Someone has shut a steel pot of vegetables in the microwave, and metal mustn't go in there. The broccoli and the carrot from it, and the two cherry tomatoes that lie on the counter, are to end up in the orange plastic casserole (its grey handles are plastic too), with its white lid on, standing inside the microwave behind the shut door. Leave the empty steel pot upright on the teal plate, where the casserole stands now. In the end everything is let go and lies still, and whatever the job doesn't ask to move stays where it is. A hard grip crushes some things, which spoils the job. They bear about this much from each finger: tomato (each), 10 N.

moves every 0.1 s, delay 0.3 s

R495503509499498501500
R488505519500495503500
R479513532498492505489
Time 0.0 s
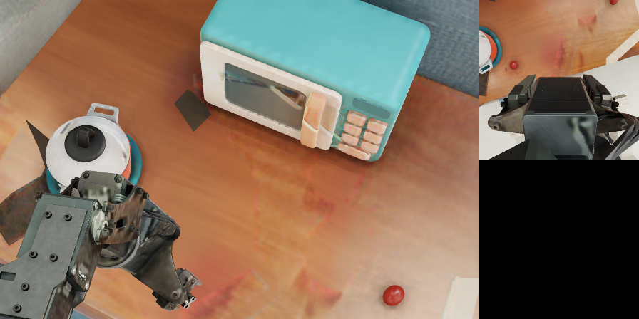C566 R484643293519597512428506569052

R473516543498490506489
R470520546496488506494
R469520547496487506500
R468521547496487506491
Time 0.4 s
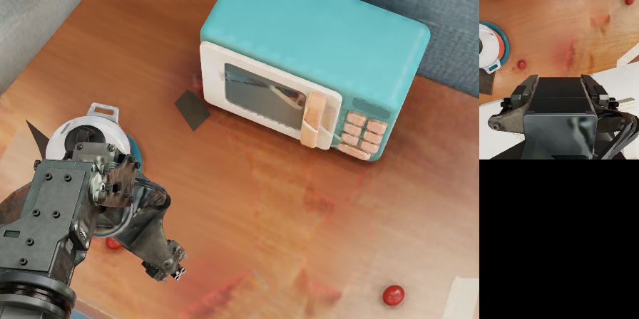C566 R479649303514599508423506564042

R468521547497488506491
R472518540497489506495
R475515534496490505500
R481510525498492504500
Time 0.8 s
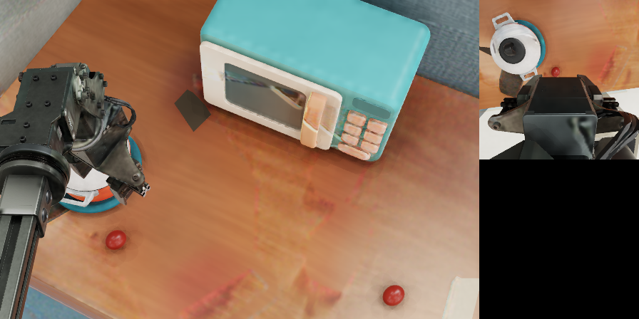C566 R468658323504600502414503552034

R485508517499494503500
R491502509500496502500
R493498505501497501500
R494497502501497501500
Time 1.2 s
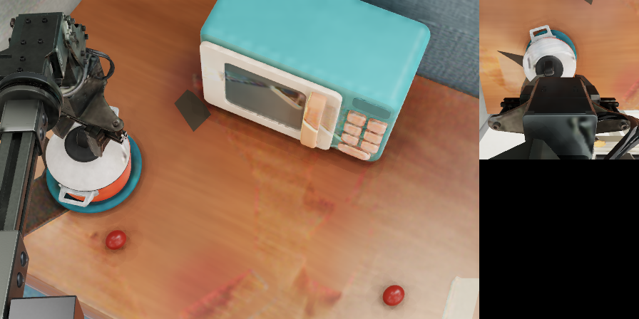C566 R463663332500600499411501546033

R495498502501497501500
R495498502
R495498502501497501500
R496498502
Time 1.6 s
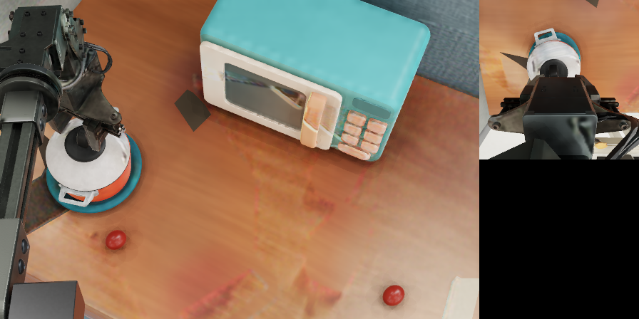C566 R463663333500600499411501546033

R498499501
hold
hold
hold
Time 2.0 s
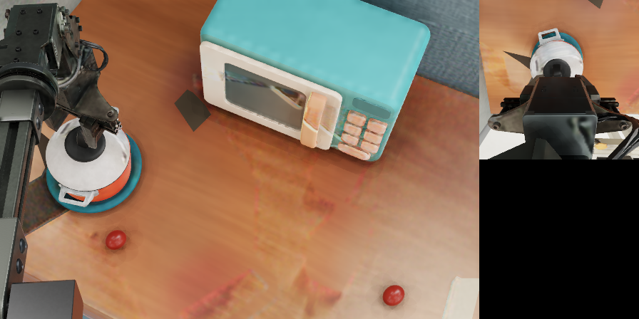C566 R462662333500600500410500544033

R500509500500501500500
R501519499
R502520500500502500500
R504518498
R504510499
R503506499
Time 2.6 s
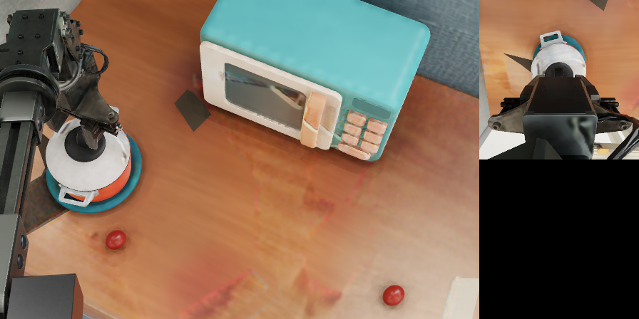C566 R461667334499600500410500544033

R502503499500501499466
R502503499500502499466
R502503500501501499481
R502502500501501500488
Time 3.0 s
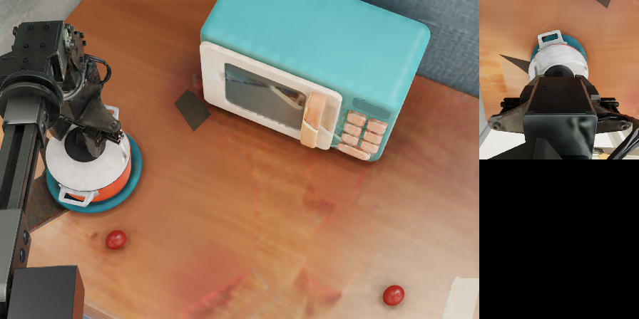C566 R461669334499600500410500543015

R502502499500501500488
R503502499500501499488
R502502500
R501502500
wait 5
R504488497501499500490
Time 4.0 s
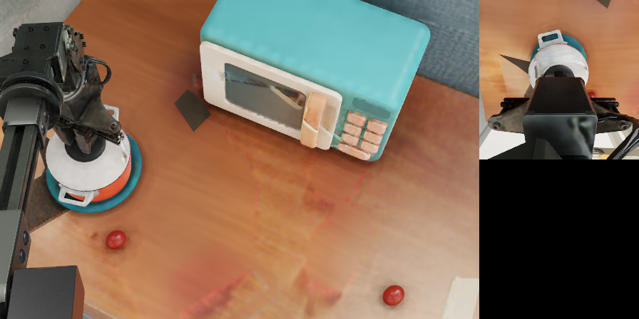C566 R461669334499600500410499544012

R506475495
R522482476
R536488461502500501490
R545495455
R545496456
R539502460
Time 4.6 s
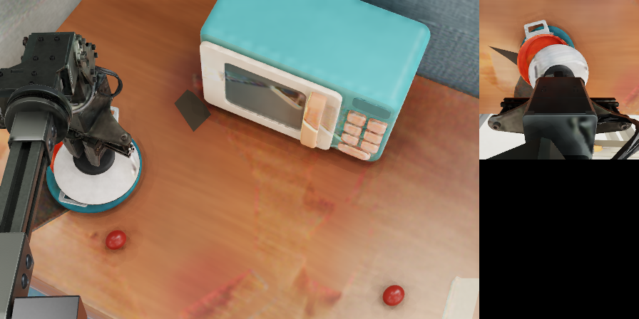C566 R469667324499600498410500543012

R535509464
R521522478
R509532491500502500490
R501527498
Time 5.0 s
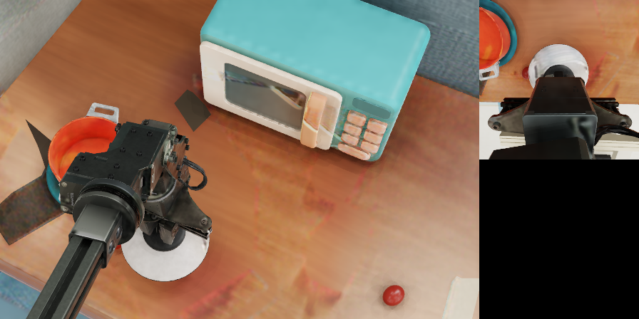C566 R485670306499600499410499543012

R499519498
R500508501
R499503501
R499501501500499501516
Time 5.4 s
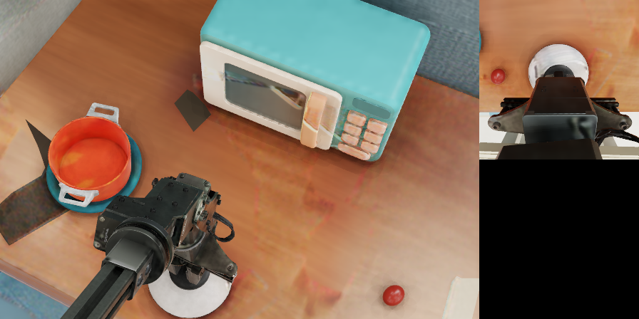C566 R487680304499600500411499545012

R499501500499499501516
R499500500499499501512
R500498502
R499498501
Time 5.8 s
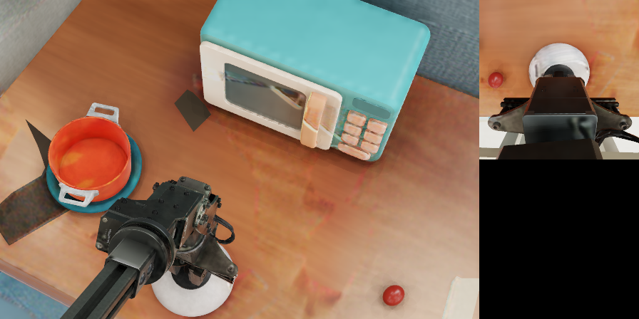C566 R487682304499600500411499545025

R500498501
R500498501
R499498502
hold
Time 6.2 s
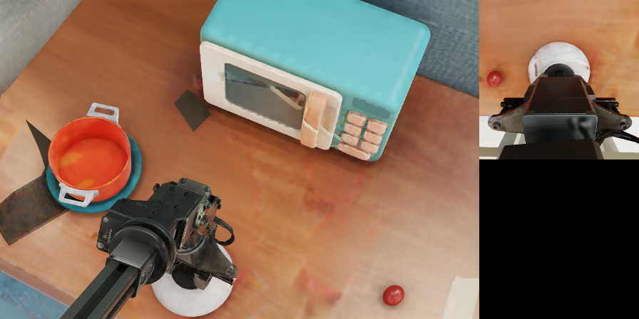C566 R487682304499600500410499544026

hold
R500487501500500500506
R500474502501500499506
R488471511503488498500
R475474515503476498500
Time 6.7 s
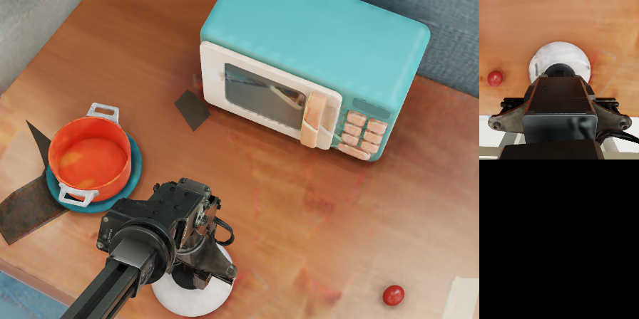C566 R487681302498600497410499544029

R465490518502469499500
R463503519502467499500
R466512517501471499500
R470517515500475499500
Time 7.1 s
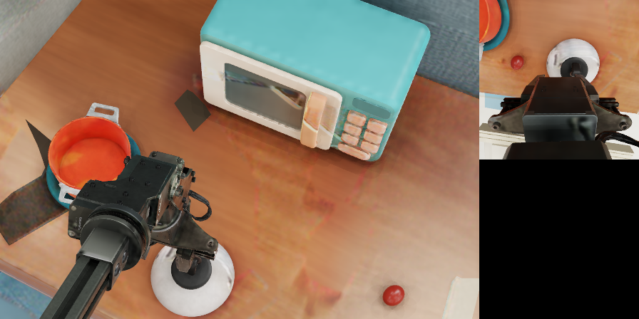C566 R479673307498600499402498519032

R484519507500485499500
R495519501500495499500
R500511498
R501505498
